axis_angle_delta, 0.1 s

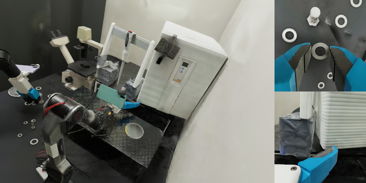R 517 -300 214, 100 -5 -6, -5 -100 1, 157. L 253 162 70, 37 -4 -93, 31 -94 16, 31. Camera -242 -525 782, 82 19 -54, 38 -88 27

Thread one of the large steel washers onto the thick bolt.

right position: 0.0 0.0 0.0
left position: 0.6 1.7 1.7; rotation: -0.17 -0.98 -0.01 5.5; gripper: 2.0
